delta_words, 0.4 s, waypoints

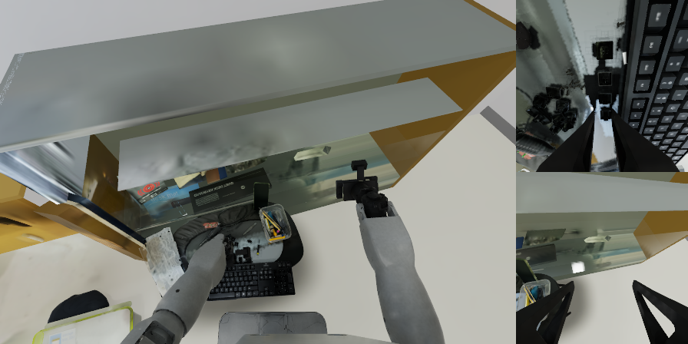R 338 742 426, 6 63 77, 99 -14 4, 89. L -141 1074 225, 0 100 1, 6 1 -100, 26. Base. Camera 1088, 0 85 53, 100 1 0

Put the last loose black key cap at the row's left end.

R tipaway 0 L right 14 up 29 away 4 tipright 1 open 14 B500500500
